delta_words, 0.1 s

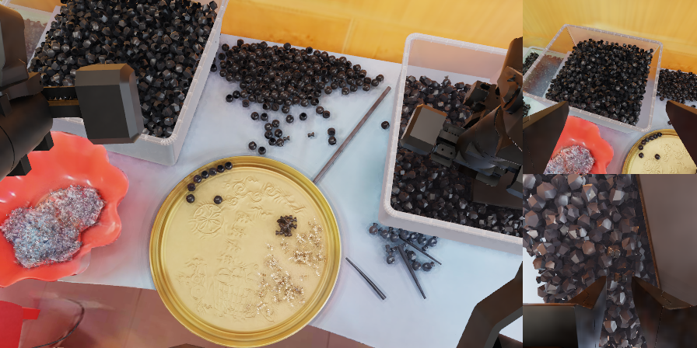R 292 580 229, 8 99 15, 89 -1 -45, 21. L -197 341 218, -4 65 76, 100 1 5, 86. Camera 657, 0 94 34, 100 0 0

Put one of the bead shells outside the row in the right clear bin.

R left 13 up 15 away 2 tipaway 2 ccw 2 tipright 1 open 1 L right 0
